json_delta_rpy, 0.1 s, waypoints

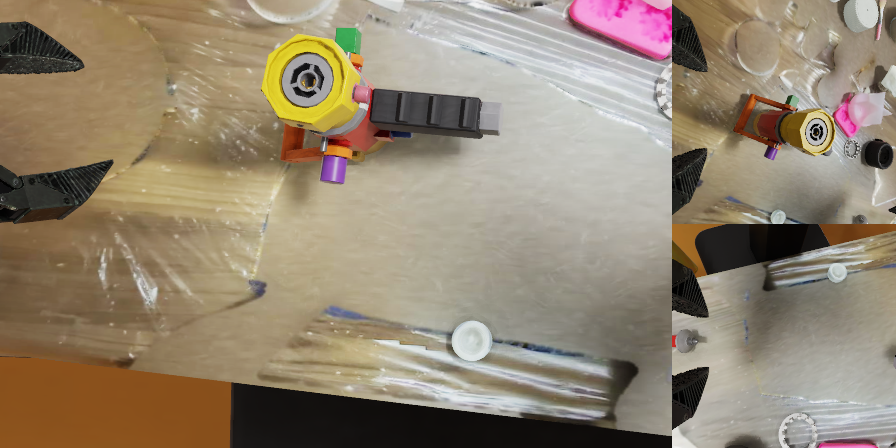R 187 -316 105, -12 29 -95, 90 -36 -23, 47. L 283 150 182, 20 -53 -83, -94 -34 0, 71. Camera 146 -210 901, 8 25 -96, 2 -97 -25

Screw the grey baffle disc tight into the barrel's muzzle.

{"right": {"position": {"x": -20.6, "y": -29.3, "z": -25.9}, "rotation": {"roll": -0.2, "pitch": 0.5, "yaw": -0.5}, "grip": 0.51}, "left": {"position": {"x": 0.4, "y": -0.6, "z": -0.8}, "rotation": {"roll": -0.3, "pitch": 0.0, "yaw": -0.1}, "grip": 0.76}}
